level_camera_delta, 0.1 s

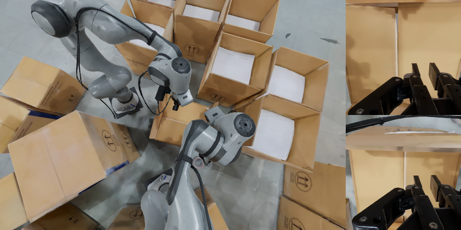R 181 695 53, -6 100 4, -27 2 -96, 19. L 25 739 199, -1 99 -17, 27 16 95, 20. Camera 1204, 0 98 19, 100 0 0

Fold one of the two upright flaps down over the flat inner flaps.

R537494508498500501499 L474476496508500496499
